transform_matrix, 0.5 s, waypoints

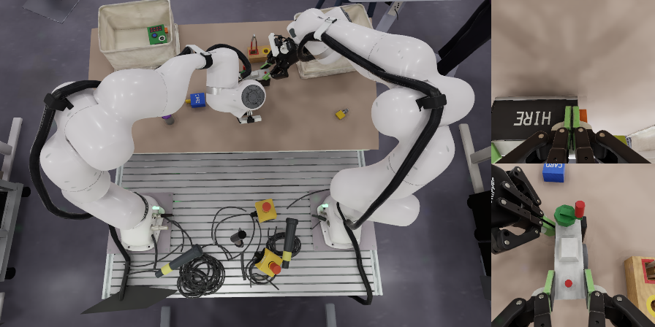R 517 -102 78, -13 69 -71, 98 19 0, 39. L 465 -12 40, 57 11 -82, -19 98 0, 0. Camera -141 -26 1069, 28 0 -96, -1 -100 -1
right matrix: -0.131 0.983 -0.131 0.517 0.695 0.185 0.694 -0.102 0.707 0.000 -0.707 0.078; gripper: 0.039
left matrix: -0.800 -0.192 0.569 0.465 -0.158 0.981 0.109 -0.012 -0.579 -0.002 -0.815 0.040; gripper: 0.000

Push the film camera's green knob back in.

right matrix: -0.132 0.983 -0.131 0.517 0.695 0.186 0.694 -0.102 0.707 0.000 -0.708 0.078; gripper: 0.000
left matrix: -0.800 -0.188 0.569 0.458 -0.155 0.982 0.108 -0.014 -0.579 -0.002 -0.815 0.045
